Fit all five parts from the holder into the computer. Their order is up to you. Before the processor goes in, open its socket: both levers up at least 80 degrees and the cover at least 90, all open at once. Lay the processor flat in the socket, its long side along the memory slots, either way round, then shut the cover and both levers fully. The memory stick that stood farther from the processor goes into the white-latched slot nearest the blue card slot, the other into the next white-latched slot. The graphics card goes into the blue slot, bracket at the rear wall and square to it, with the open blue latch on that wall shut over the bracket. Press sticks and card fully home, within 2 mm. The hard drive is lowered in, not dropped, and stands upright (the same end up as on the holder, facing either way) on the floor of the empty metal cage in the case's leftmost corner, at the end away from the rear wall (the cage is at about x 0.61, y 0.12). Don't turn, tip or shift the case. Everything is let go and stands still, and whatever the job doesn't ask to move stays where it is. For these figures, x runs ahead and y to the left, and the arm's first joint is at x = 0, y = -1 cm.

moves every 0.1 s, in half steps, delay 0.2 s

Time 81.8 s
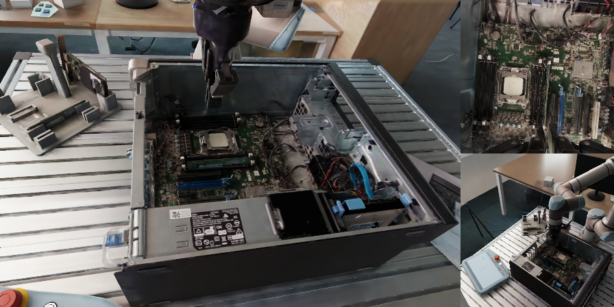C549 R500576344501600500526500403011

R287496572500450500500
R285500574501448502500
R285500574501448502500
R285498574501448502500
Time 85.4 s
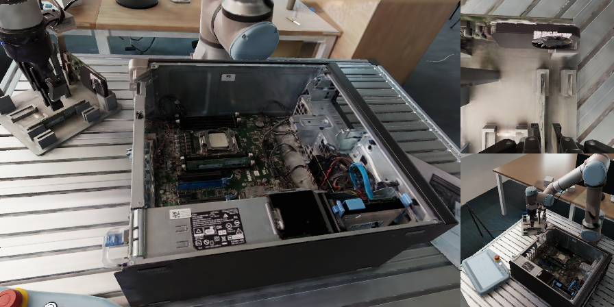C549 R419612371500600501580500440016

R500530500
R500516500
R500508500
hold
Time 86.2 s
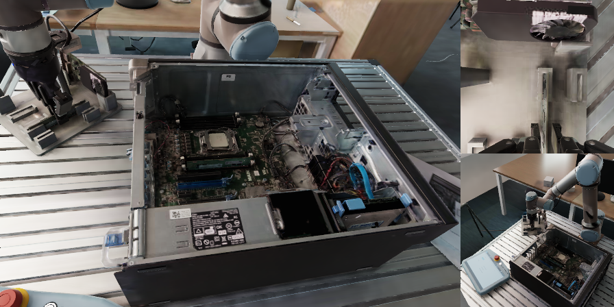C549 R419620371500600501580500440016

R500496500
R500496500
R500496500
hold
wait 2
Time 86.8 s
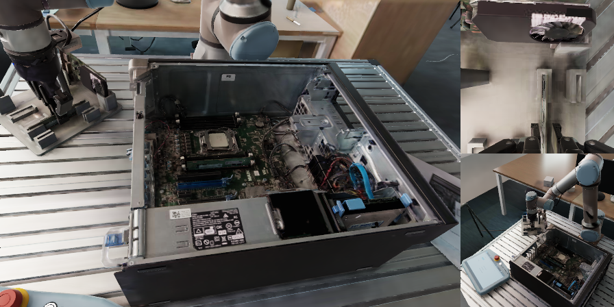C549 R419620371500600501580500440016

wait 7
R500500500500498500484
R500500500500498500484
R500500500500498500484
hold
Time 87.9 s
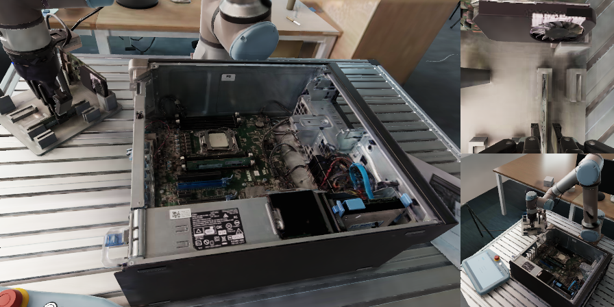C549 R419619371500600501580501440016

hold
hold
hold
hold
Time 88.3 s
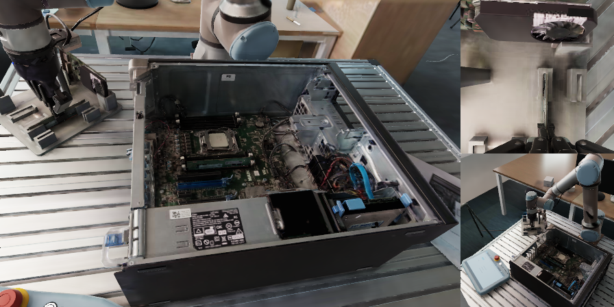C549 R419619371500600501581501441002

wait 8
R500488500
R500476500
R500450500
R497428500
R496388498
R496356498
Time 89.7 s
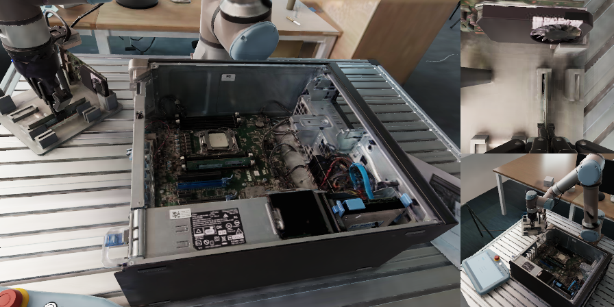C549 R419618371500600501581500441002

R494324500
R493302501
R496286501500504500498
R500276500
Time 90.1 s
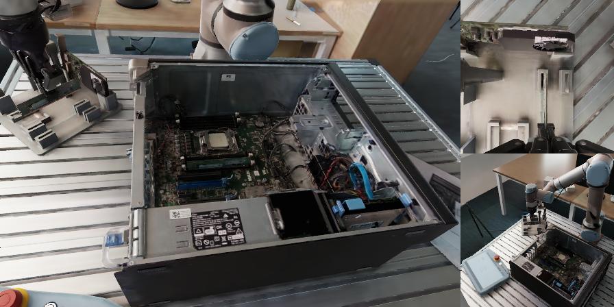C549 R419602371500600501581500441002

R550312488500514500498
R601352473500522500498
R650408459498534501498
R683454451498542501498
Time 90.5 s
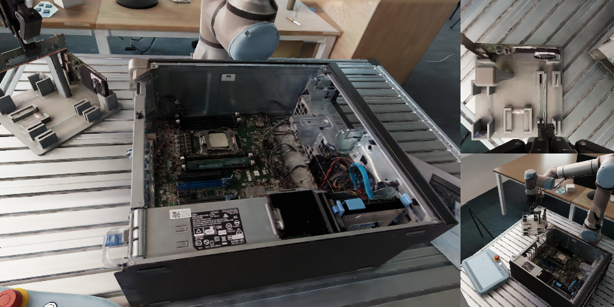C549 R420577371500600501579500439002

R701480447498546501498
R711496446500548500498
R712500445500550500498
R715500445500550500498
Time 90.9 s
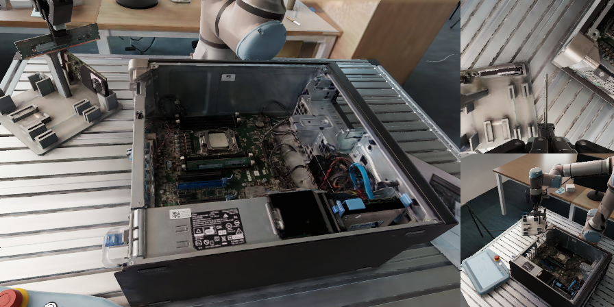C549 R440569365500600501568500427002

R715500445500552500498
R715500445500552500498
R716494444500552500498
R718488445500552500498
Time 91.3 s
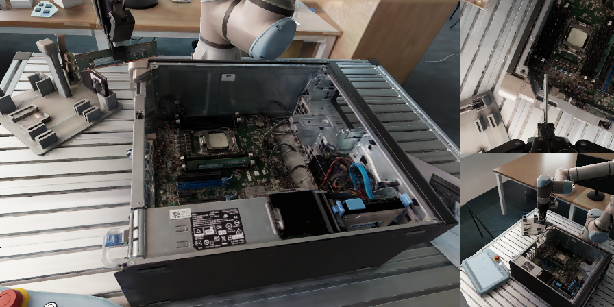C549 R462569359500600501554500416002

R715506445500548500498
R712524445500546500498
R664584457500536500498
R617636470498528501498
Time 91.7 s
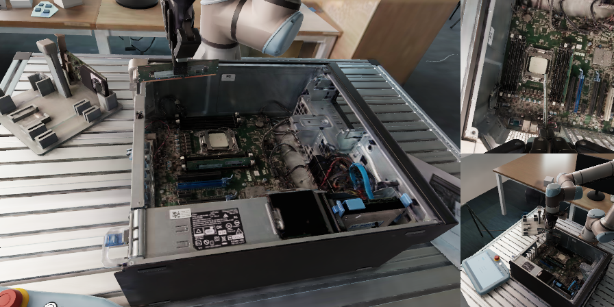C549 R491569351500600501532501405002

R566680485500518500498
R532704494500510500498
R513696499
R505682503
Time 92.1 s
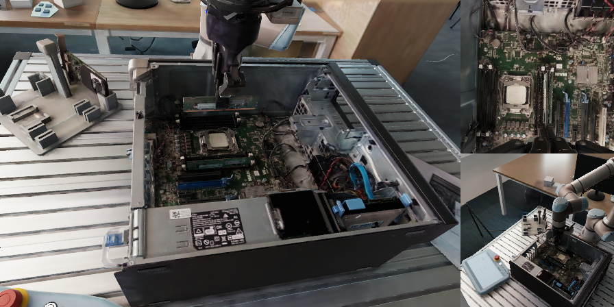C549 R507582346500600500519500402002

R503642503
R503608503
R501570502
R501540502
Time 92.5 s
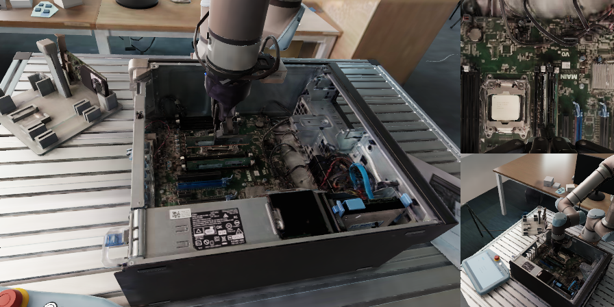C549 R508604346500600501518501402002

R501522502
R500510500
R500506500
hold
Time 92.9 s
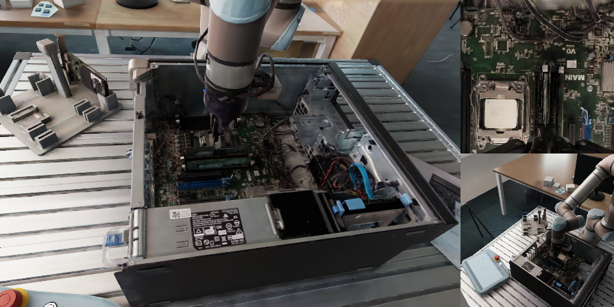C549 R508610347500600501518501402002

hold
hold
hold
R500502500
R500504500499500498498
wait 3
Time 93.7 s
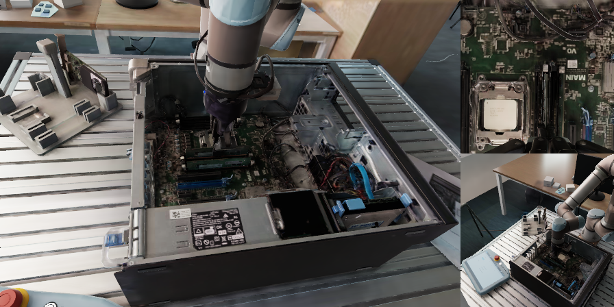C549 R508611347500600500518500402002

hold
hold
hold
hold
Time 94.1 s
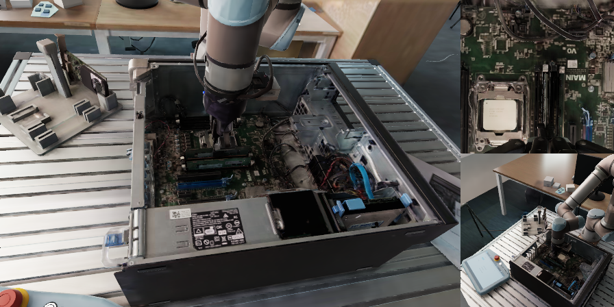C549 R508611347501600500518500402002

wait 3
R500500500
R500502500
R500504500
R500506500
R500506500
R501508502
R501506502
R500504500
hold
hold
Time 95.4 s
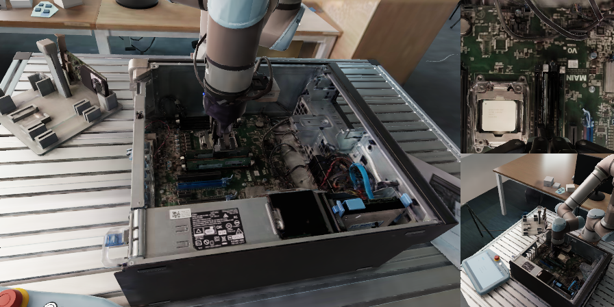C549 R508612347501600500518500402002

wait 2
R500502500
R500504500
R500506500
R500510500
R500510500
R500510500
R500506500
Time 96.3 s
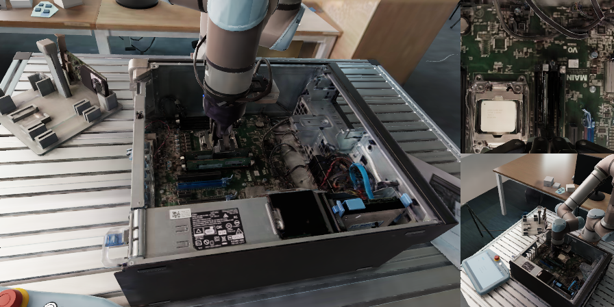C549 R508613347501600500518500402002

R501504502
hold
hold
hold
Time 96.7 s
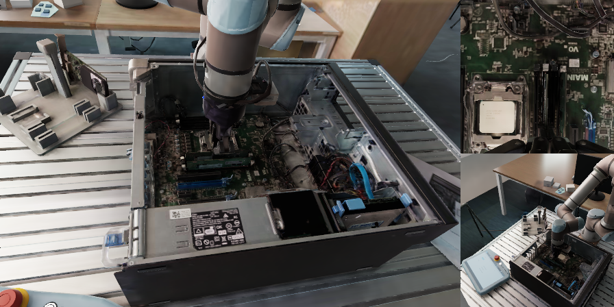C549 R508614347501600500518500402002

hold
R500502500
hold
R500504500
R500506500
R500504500
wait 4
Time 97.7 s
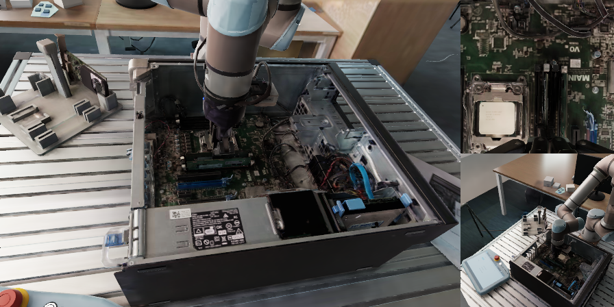C549 R508615347501600500518500402002

hold
R500500500500500500514
R500500500500500500506
R500500500500500500506
R500500500500500500506
hold
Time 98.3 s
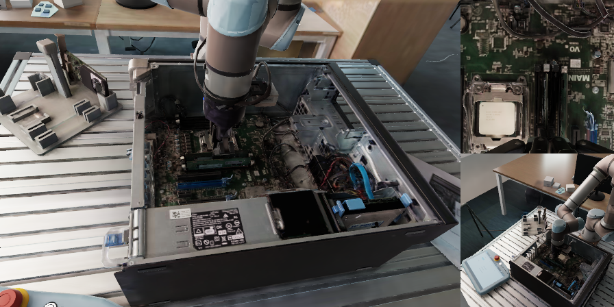C549 R508615347501600500518500402007

hold
hold
hold
hold
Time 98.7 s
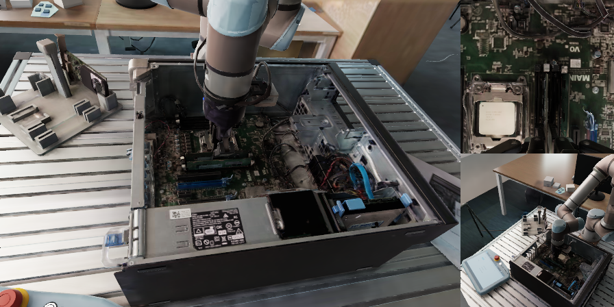C549 R508615347501600500518500402007

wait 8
R500486500
R500470500
R500426500
R500384497
R505340493
R511306491
R490290506500482500500
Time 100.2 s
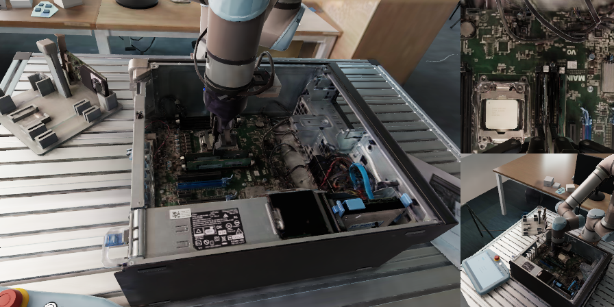C549 R508608347501600500518500402007

R469282522501464502500
R418328558503428503524
R375374588504398505524
R344428610505372506524
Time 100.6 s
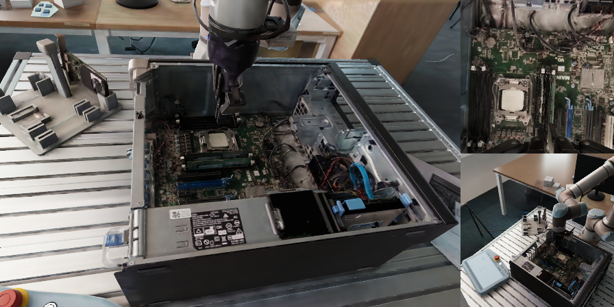C549 R507584347501600501524500403007

R330464619505358506524
R362486597504384505512
R353498605505374506500
R347500607505368506500
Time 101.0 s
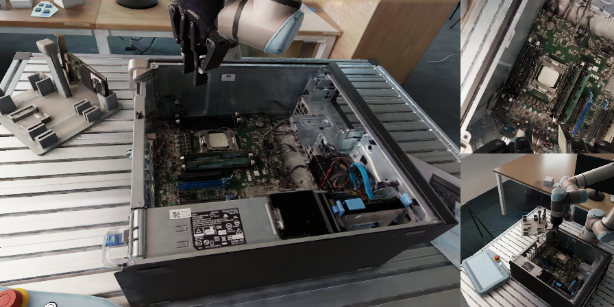C549 R494573356499600502557502418032

R374500589505390506500
R365500594505382506500
R394500577504406505500
R384500583504398505500
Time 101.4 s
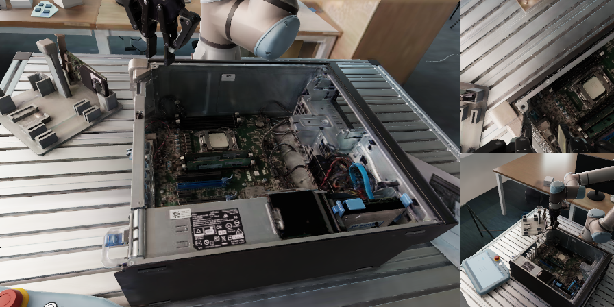C549 R476573368495600502591505460032

R409500566504420505500
R393496575504406505500
R415496558503426503500
R397494571504410505500
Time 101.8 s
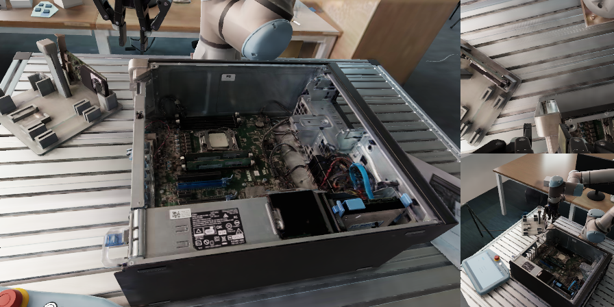C549 R462573377493600501600507499032

R417494557503428503500
R394498574504410505500
R414500559503428503500
R390504575504410505500
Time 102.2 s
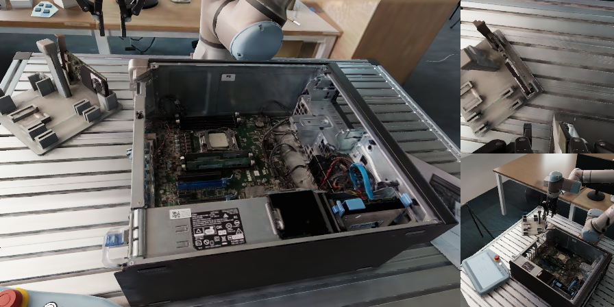C549 R451572385491600500594508533032

R412504561503430503500
R415544558503430503500
R424582553503434503500
R446596539503450503500
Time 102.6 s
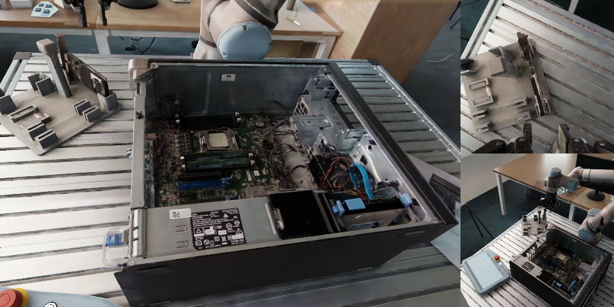C549 R441572392490600498580509559032

R466598525501464502500
R483572514501478502500
R492546507500488500500
R497524503
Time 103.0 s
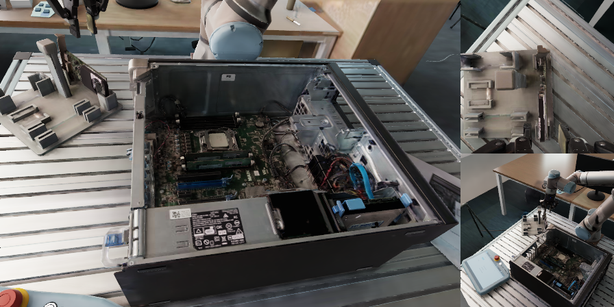C549 R432582398490599497562509578032

R498512501
R500506500
hold
hold
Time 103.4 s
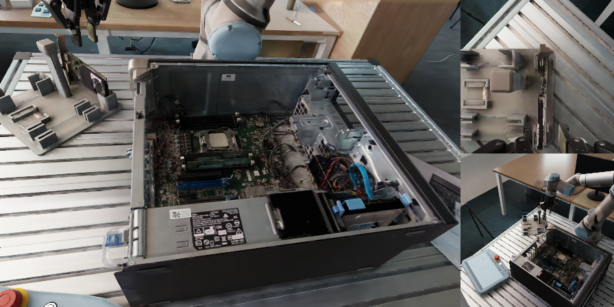C549 R432587398490599496559509580032

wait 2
R498512501
R497526500
R493562501
R489594499
R487612498
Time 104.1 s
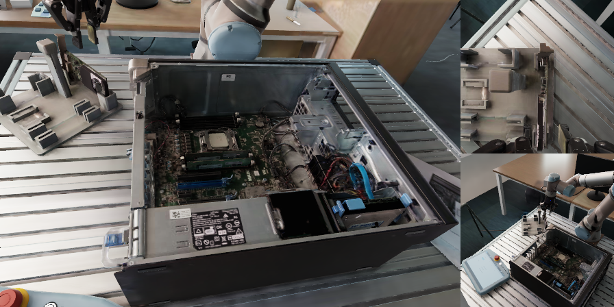C549 R432588398490599496559509580032

R487622498
R490604498
R493584498
R496554498
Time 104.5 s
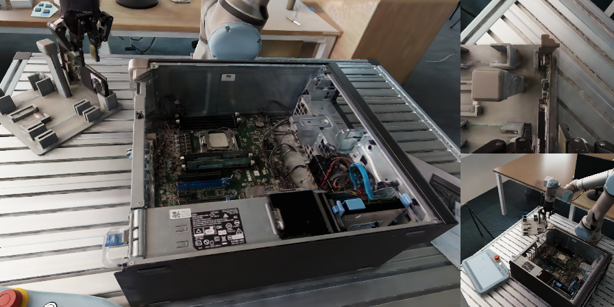C549 R430600398490599496559509580032

R497532500
R499516498
R500508500
hold
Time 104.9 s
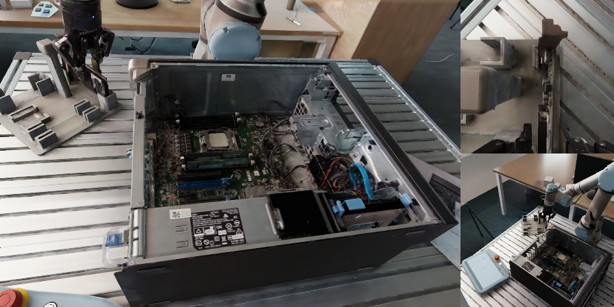C549 R429608398490599496559509580032

hold
hold
hold
R500500500500500500468
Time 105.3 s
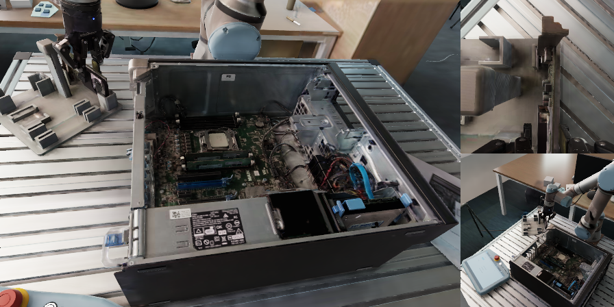C549 R429609398490599496559509580032

R500500500500500500468
R500500500500500500468
hold
R499500498500500500481
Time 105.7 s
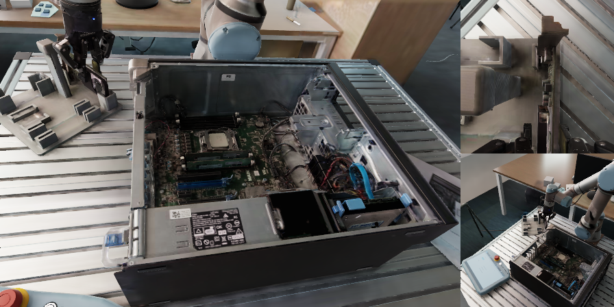C549 R429609398490599496559509580025

R500500500500500500484
R500500500500500500484
R500500500500500500484
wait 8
R500488500
R503476500
R504452502
R504432502
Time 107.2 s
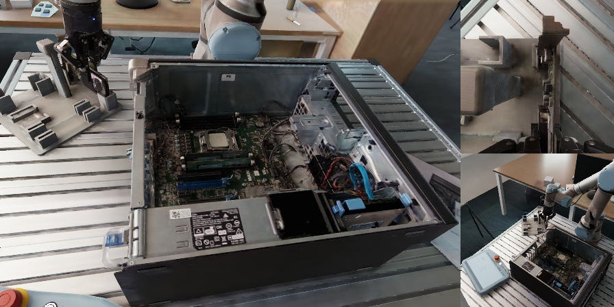C549 R430609398490599496559509580016

R505412503
R508400503
R505368503
R501340502
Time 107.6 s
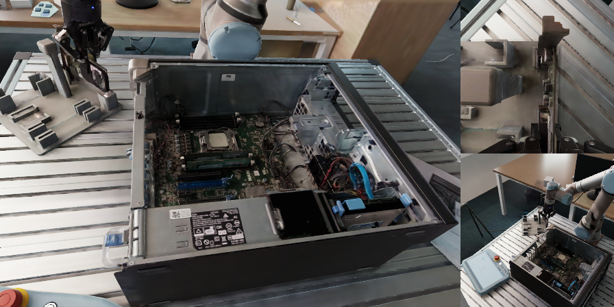C549 R430602398490599496559509580016

R494310505
R489290509
R515298490500494500490
R540312467502488499490
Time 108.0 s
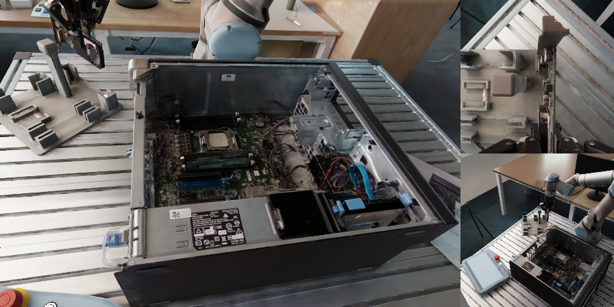C549 R430585399490599496559509580016

R584370429502476499490
R619422396503468497490
R643462375506460498490
R657484363506454498490
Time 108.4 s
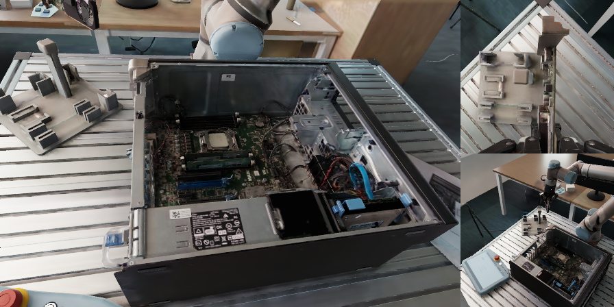C549 R434563395491600496555508583016

R663492358506452498490
R666496355505450496490
R667498354505450496490
R667498354506450495490
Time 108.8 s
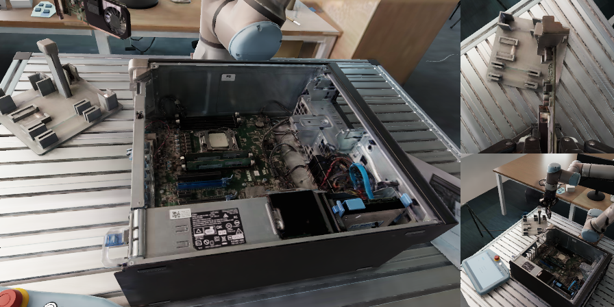C549 R452560379493600497539506592016

R667498354506450495490
R667498354507450496490
R669496352506450498490
R669494352506450498490
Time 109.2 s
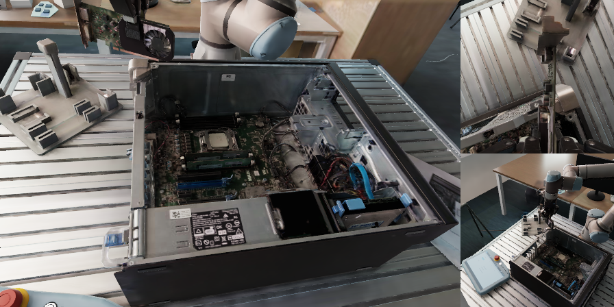C549 R472560361496600498519503598016

R670492351505452496490
R672494350505452496490
R640544378503460497490
R610596404503468497490
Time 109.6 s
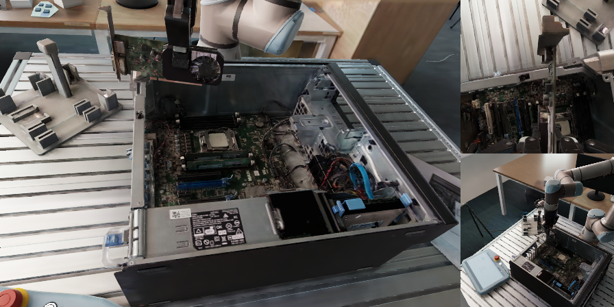C549 R492560343498600500499500600016

R568648444502480499490
R534684473502488499490
R519702491
R511708501
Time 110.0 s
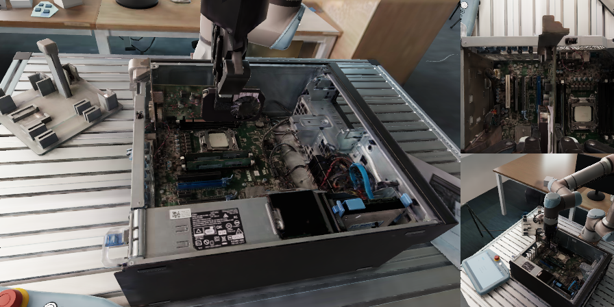C549 R506569331499600501485499599016

R493678501
R476648500
R469608498
R466578498
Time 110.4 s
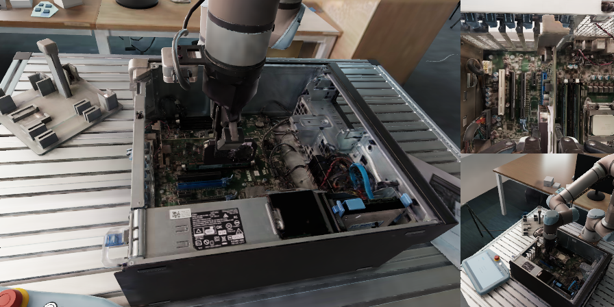C549 R507593330499600501483498598016

R475550498
R483530499
R490516498
R496508498
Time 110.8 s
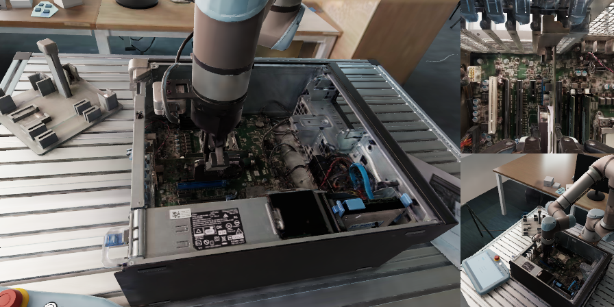C549 R503603330499600501483498598016

R497504500
hold
hold
hold
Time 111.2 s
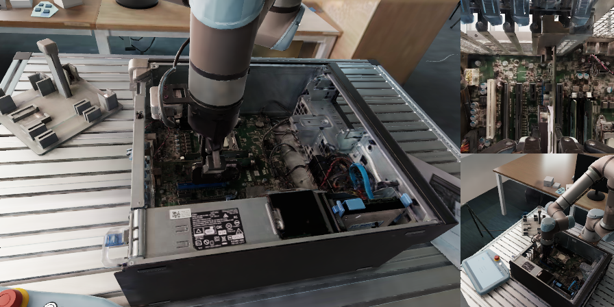C549 R502605329499600501483498598016

R499502498
R499504498500504500490
R499504498
hold
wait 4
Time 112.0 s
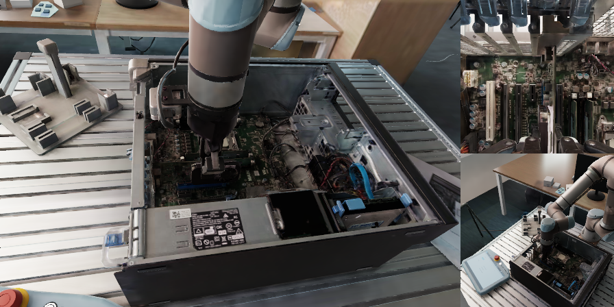C549 R502605329499600501484498599016

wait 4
R500500500499498498490
hold
hold
hold
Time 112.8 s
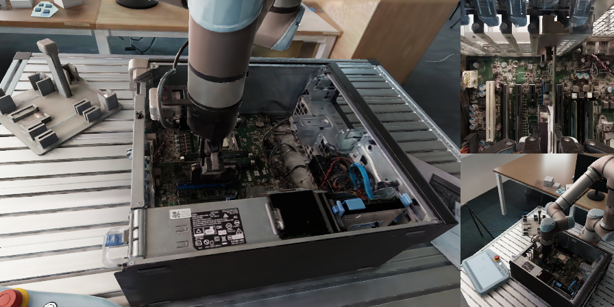C549 R502606329499600501484499599016

hold
hold
hold
hold
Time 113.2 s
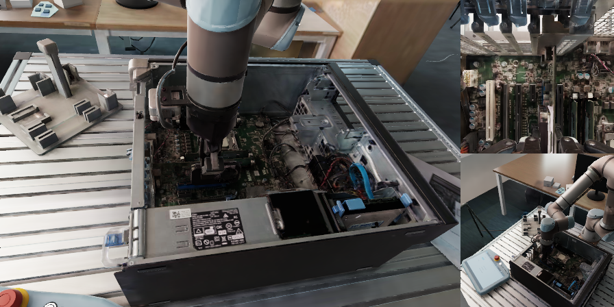C549 R502606329500600501484499599016

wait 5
R500502500
R500504500
R500506500
R500508500
R500508500
R501508502
R500506500
R501504502
hold
